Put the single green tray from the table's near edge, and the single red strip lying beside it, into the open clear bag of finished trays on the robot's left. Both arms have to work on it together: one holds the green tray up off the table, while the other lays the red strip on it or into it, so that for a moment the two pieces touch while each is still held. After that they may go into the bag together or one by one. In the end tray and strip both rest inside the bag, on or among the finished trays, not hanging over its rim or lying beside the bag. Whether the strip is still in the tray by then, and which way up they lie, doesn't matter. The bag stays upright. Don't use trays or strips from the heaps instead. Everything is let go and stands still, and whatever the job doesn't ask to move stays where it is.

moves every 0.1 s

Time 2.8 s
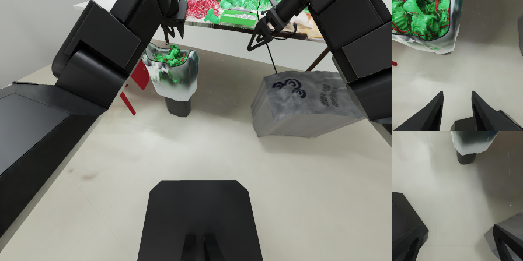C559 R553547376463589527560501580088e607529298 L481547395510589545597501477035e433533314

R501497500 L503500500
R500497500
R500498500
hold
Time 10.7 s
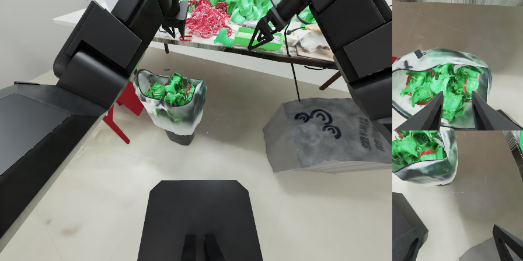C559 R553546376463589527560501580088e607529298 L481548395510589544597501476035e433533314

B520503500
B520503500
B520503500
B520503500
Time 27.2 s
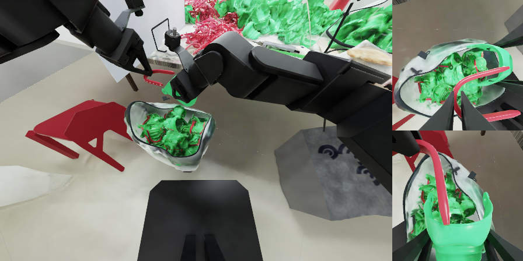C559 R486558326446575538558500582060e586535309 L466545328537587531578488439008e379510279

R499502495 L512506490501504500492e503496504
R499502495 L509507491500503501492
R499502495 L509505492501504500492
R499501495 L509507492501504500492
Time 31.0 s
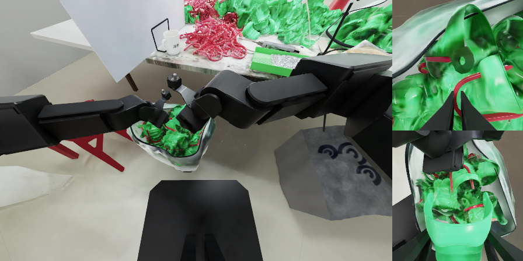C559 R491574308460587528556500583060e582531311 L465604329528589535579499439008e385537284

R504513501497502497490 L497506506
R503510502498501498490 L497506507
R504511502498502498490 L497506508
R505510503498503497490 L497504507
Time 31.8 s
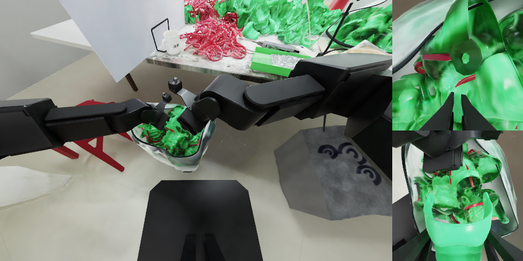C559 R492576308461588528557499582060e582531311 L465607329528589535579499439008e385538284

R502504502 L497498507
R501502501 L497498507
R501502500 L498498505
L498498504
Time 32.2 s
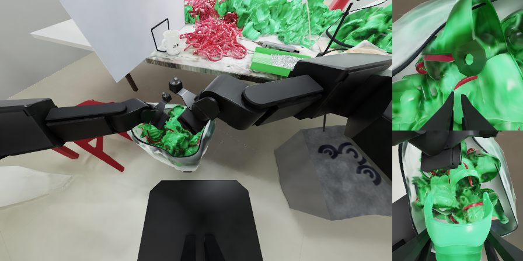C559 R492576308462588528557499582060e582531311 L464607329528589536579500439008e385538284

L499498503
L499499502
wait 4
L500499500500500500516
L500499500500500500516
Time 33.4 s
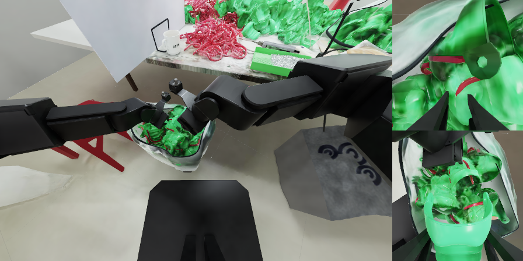C559 R492577308462588527557499582060e582531311 L464607331527589537580501440021e385538284

L502499499
R499500500 L500484499
R499500501 L499470499
R496502502 L494459500
R494504504 L486458500
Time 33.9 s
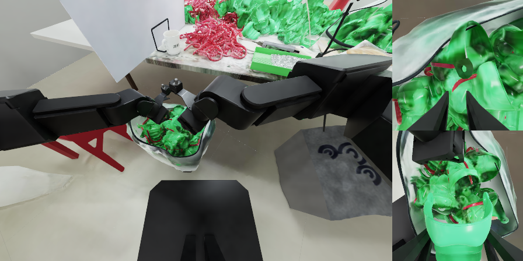C559 R492577309463589527558499581060e582531311 L464597331528589535579500438021e384533284

R491505504 L477462499
R492503502 L484473499
R490504504 L486473498e486490483
R488507506 L482471496e485488480
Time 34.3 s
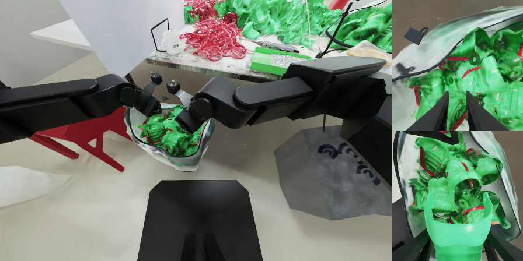C559 R489580311463589527558499582060e580532311 L459586331528589536578500438021e379527279

R485509507 L477465498
R489506505 L481474499
R483511509 L486474500
R476517514499499501490 L487475497
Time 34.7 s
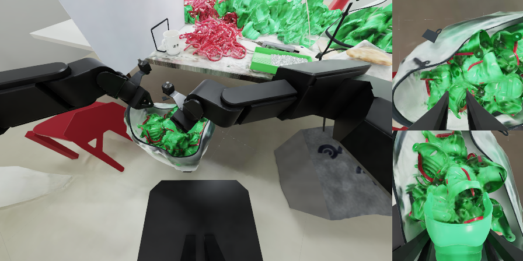C559 R484584314462588527557500582060e576535312 L454577330528589535579500438021e375523273

R472523516 L482470499
R483514512 L486479500
R490514509 L491489499
R492517505 L496495496
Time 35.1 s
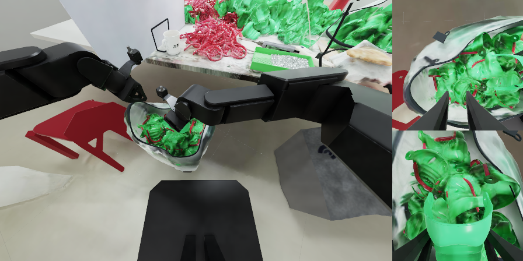C559 R478589318462589526557501582060e571539312 L450571331528589536579501439021e373519270

R492522503 L495493497
R492517502 L494492498
R494509503 L494494498
R495506502 L495496498
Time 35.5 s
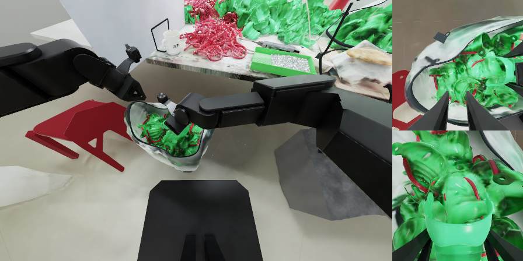C559 R477597319462589525558501582060e569543311 L450569331528589536579500439021e373519270

R496506501 L496497497
R496507500e497510497 L496497497
R496507500e497510497 L496497497
R497507499 L496497498
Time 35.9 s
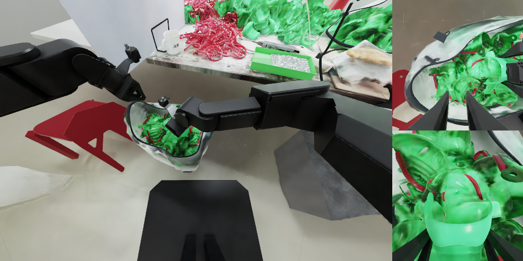C559 R477602319463589525557501582060e569546311 L449569331528589536579500439021e372519269

R496503501 L496497499
R496502501 L498498499
R496501501
R496499499
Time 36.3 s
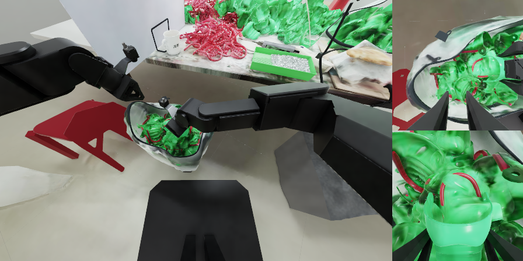C559 R477603319462589525558501582060e569547310 L449569330528589536579500439021e372518269

R497499499
R497499499
R497498499
R496498499
R497498499
R498499499
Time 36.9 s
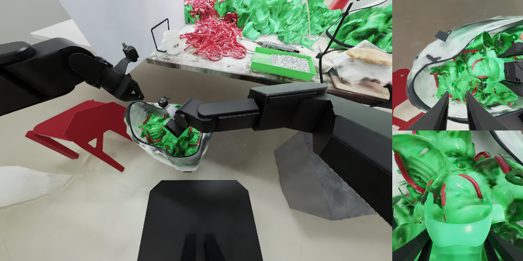C559 R476602319462589526557501582060e568547310 L449569330528589536579500439021e372518269

hold
hold
R500499500500500500525
R500499500500500500525
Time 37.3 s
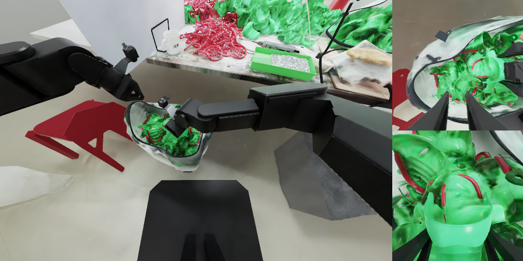C559 R476602319462589526557501582070e568547310 L449569330528589536579500439021e372518269

R500499500500500500523
R500499500500500500505
hold
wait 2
R500485500
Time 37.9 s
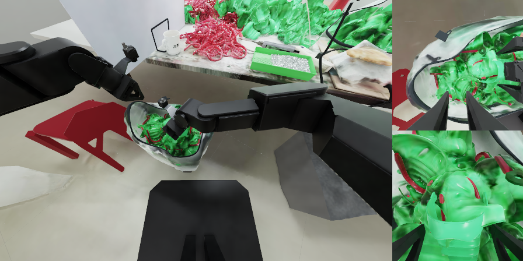C559 R476603319463589525558501582083e568546311 L449569330528589536579500439021e372518269

R500471500
R501450498
R503436498
R505432494502498502500
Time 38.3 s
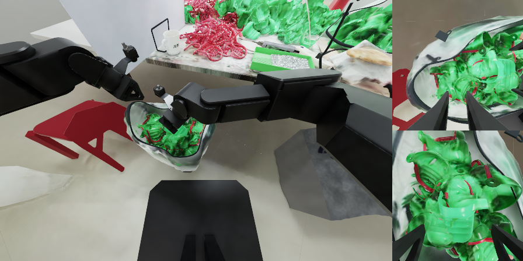C559 R477586318464590525558501582083e569538313 L449569330528589536579500439021e372518269

R509435493
R507458496e509480502
R504481500
R503499499
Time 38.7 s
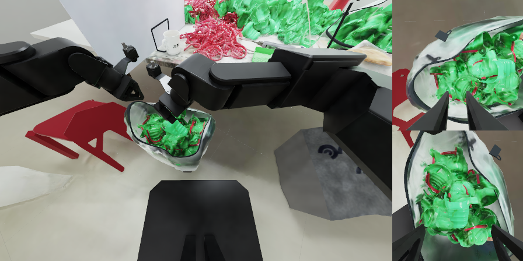C559 R478572317462589526557500582083e571530314 L449569330528589536579500439021e372518269

R503502498
R503500499
R503500499
R503500500
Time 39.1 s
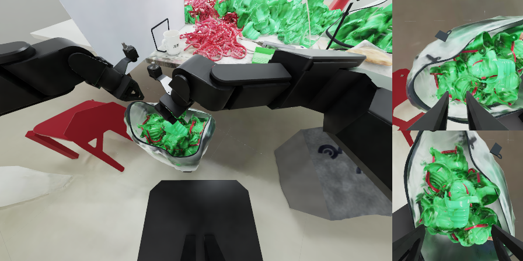C559 R479572317462589526557500582083e571530314 L449569330528589536579500439021e372518269

hold
hold
hold
hold
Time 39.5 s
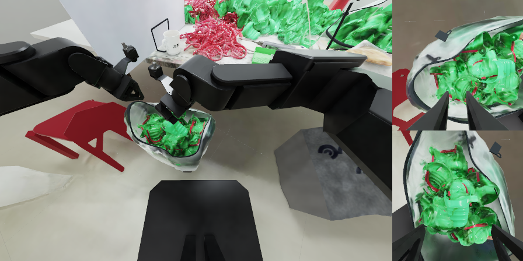C559 R479572317462589526557500582083e572531314 L449569330528589536579500439021e372518269

hold
hold
hold
hold
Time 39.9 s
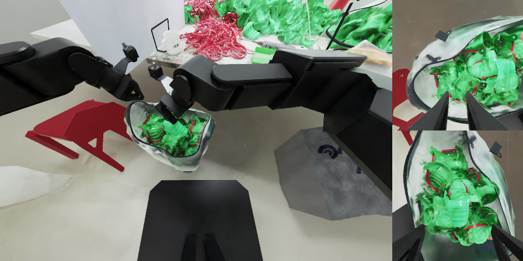C559 R479572317462589526557501582083e572531314 L449569330528589536579500439021e372518269

hold
hold
hold
hold
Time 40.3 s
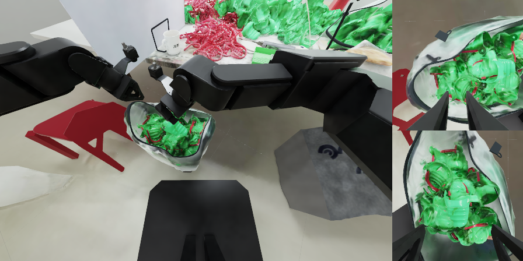C559 R479572317462589526557501582083e572531314 L449569330528589536579500439021e372518269

done
